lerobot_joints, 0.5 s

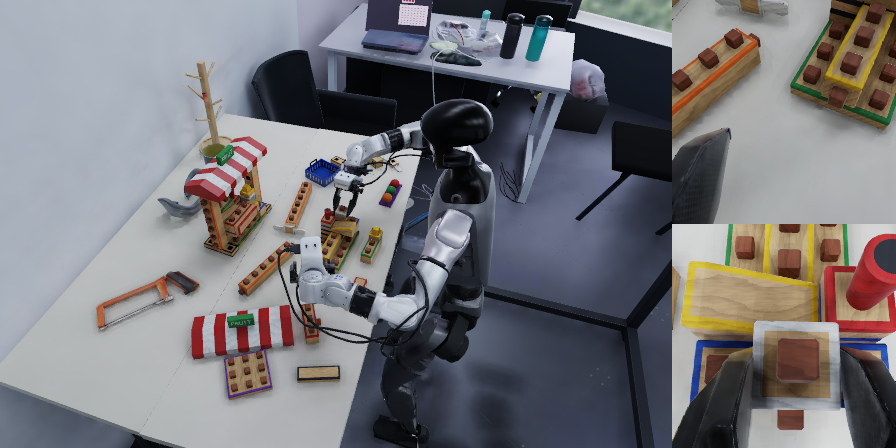R joints -67 -59 56 2 42 26 53, 299 -58 85, 5 70 -71, 100 -7 0, 31. L joints -29 65 -5 6 -34 20 -69, 303 170 116, 34 -79 -51, -92 -39 -1, 71. Camera 13 864 972, 23 -68 -70, -95 -31 0
{"right_j1.pos": -67.1, "right_j2.pos": -59.1, "right_j3.pos": 56.2, "right_j4.pos": 2.3, "right_j5.pos": 42.0, "right_j6.pos": 25.7, "right_j7.pos": 53.4, "right_grip.pos": 38, "left_j1.pos": -28.7, "left_j2.pos": 64.9, "left_j3.pos": -4.9, "left_j4.pos": 6.3, "left_j5.pos": -34.3, "left_j6.pos": 19.5, "left_j7.pos": -69.0, "left_grip.pos": 87}

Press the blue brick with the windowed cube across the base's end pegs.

{"right_j1.pos": -66.5, "right_j2.pos": -59.1, "right_j3.pos": 56.2, "right_j4.pos": 1.5, "right_j5.pos": 42.2, "right_j6.pos": 26.4, "right_j7.pos": 52.6, "right_grip.pos": 24, "left_j1.pos": -28.7, "left_j2.pos": 64.9, "left_j3.pos": -4.9, "left_j4.pos": 6.3, "left_j5.pos": -34.3, "left_j6.pos": 19.5, "left_j7.pos": -69.0, "left_grip.pos": 85}
